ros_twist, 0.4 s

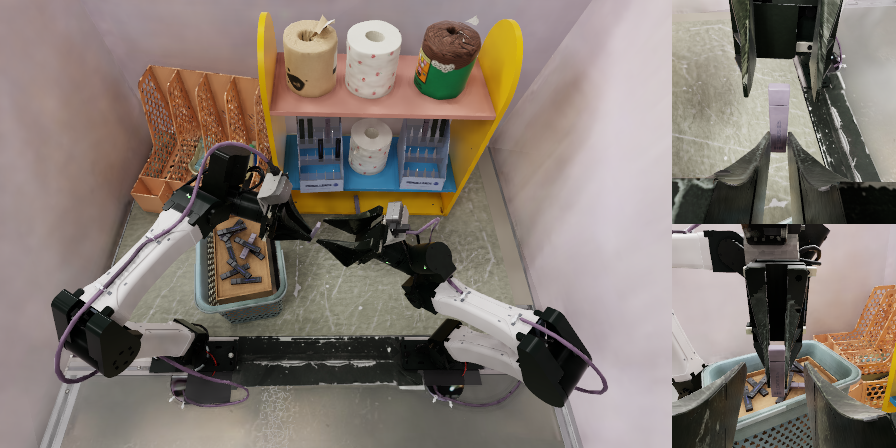R 173 -16 330, 23 87 44, 97 -23 -5, 46. L 184 25 304, -22 -95 -20, -98 21 6, 12. Camera -178 -8 951, 51 -3 -86, -1 -100 3

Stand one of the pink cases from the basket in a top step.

right_twist: {linear: {x: 0.007, y: 0.020, z: 0.010}, angular: {x: -0.01, y: 0.02, z: 0.03}}
right_gripper: {position: 0.046}
left_twist: {linear: {x: -0.001, y: 0.000, z: 0.001}, angular: {x: 0.00, y: 0.00, z: 0.00}}
left_gripper: {position: 0.000}
